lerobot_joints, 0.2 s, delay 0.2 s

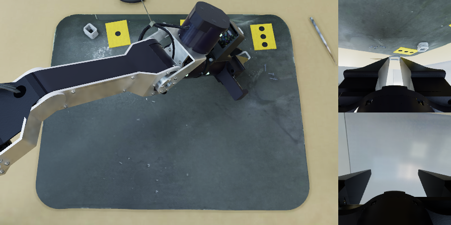R joints 22 2 0 3 32 -8, 233 -359 174, 98 -19 2, 19 97 -12, 88. L joints -52 129 90 -1 6 5, 344 -138 54, 38 -67 -64, 87 49 1, 18. Camera -7 -5 706, 35 0 -94, -1 -100 -1
{"right_j1.pos": 21.7, "right_j2.pos": 1.6, "right_j3.pos": 0.3, "right_j4.pos": 2.7, "right_j5.pos": 32.3, "right_j6.pos": -7.9, "right_grip.pos": 100, "left_j1.pos": -52.5, "left_j2.pos": 128.6, "left_j3.pos": 89.7, "left_j4.pos": -1.2, "left_j5.pos": 5.6, "left_j6.pos": 5.1, "left_grip.pos": 21}

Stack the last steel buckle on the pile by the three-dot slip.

{"right_j1.pos": 21.7, "right_j2.pos": 1.6, "right_j3.pos": 0.3, "right_j4.pos": 2.7, "right_j5.pos": 32.3, "right_j6.pos": -7.9, "right_grip.pos": 100, "left_j1.pos": -49.9, "left_j2.pos": 132.3, "left_j3.pos": 94.1, "left_j4.pos": -2.5, "left_j5.pos": 7.5, "left_j6.pos": 6.8, "left_grip.pos": 15}
